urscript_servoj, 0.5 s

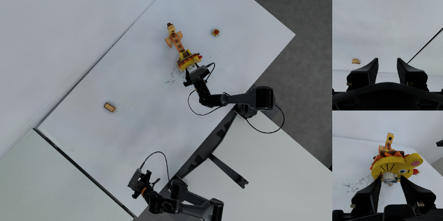R joints 37 90 -45 -84 57 105, 367 -241 129, 75 -44 -49, -32 -89 31, 50. L joints 30 47 -41 -16 53 27, 212 367 171, 56 11 -82, -18 98 0, 39. Camera 284 52 1340, 3 -3 -100, -75 -66 0
servoj([0.6503, 1.5772, -0.7828, -1.4694, 0.9964, 1.8403]) # right
rq_move(128) # right
servoj([0.5306, 0.8277, -0.7107, -0.2855, 0.9310, 0.4787]) # left
rq_move(157) # left

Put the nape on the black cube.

servoj([0.7934, 1.5381, -0.8089, -1.3229, 1.1003, 1.7766]) # right
rq_move(124) # right
servoj([0.4019, 1.0243, -0.8904, -0.1939, 0.9174, 0.3143]) # left
rq_move(107) # left
